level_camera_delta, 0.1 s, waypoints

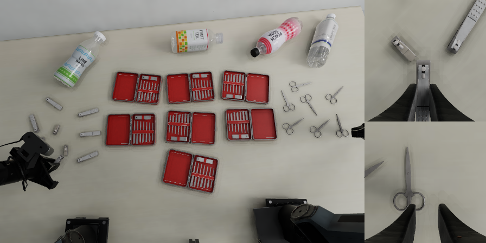R 563 654 131, -3 98 19, 99 1 11, 24. L -407 652 25, 14 98 15, 80 -2 -60, 12. Camera 702, -1 97 24, 100 1 0

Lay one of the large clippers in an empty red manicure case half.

R492508506500500499501 L569483517500497500488
